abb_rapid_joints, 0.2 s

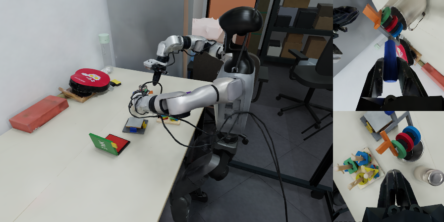R joints -94 -44 67 15 50 65 48, 357 -54 152, 16 38 -91, 92 -39 0, 1. L joints -82 71 -99 9 45 -10 27, 387 80 158, 57 -78 -27, 40 55 -73, 20. Camera -16 792 627, 28 -77 -57, -94 -35 0
T_ROB_R: MoveAbsJ [-93.8,-44.2,66.7,15.4,50.0,64.9,48.4], vmax, fine, tool0;
T_ROB_R: g_MoveTo 1.3;
T_ROB_L: MoveAbsJ [-82.1,70.5,-98.8,9.2,45.0,-9.8,27.0], vmax, fine, tool0;
T_ROB_L: g_MoveTo 19.9;

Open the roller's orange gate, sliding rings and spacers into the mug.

T_ROB_R: MoveAbsJ [-96.0,-41.3,69.0,18.2,48.5,65.2,50.7], vmax, fine, tool0;
T_ROB_R: g_MoveTo 1.0;
T_ROB_L: MoveAbsJ [-81.7,70.6,-98.3,9.0,44.4,-9.8,27.5], vmax, fine, tool0;
T_ROB_L: g_MoveTo 7.7;
